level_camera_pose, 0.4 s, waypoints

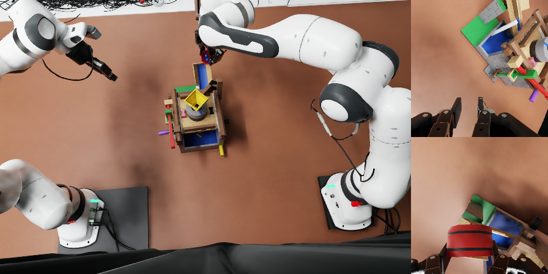R -6 924 677, -11 99 -5, 62 2 -78, 57. L -361 897 577, 51 84 -16, 67 -51 -54, 27. Camera 1171, -1 94 35, 100 1 0
R499731419489599495562502422057 L410724394551584484567449446027

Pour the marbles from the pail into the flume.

R499733420521596520568500427016
